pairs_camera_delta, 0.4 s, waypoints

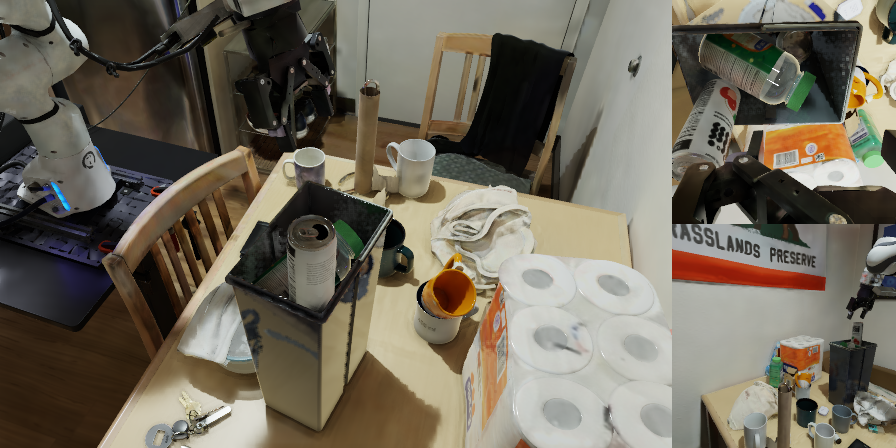R -35 -116 685, 27 79 55, 48 -60 64, 88. Camera 891, 1 -71 -70

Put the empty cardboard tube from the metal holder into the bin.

position x=+17 y=-96 z=+138 rotation rx=+0.7 ry=-7.8 rz=-9.7 grip=-1
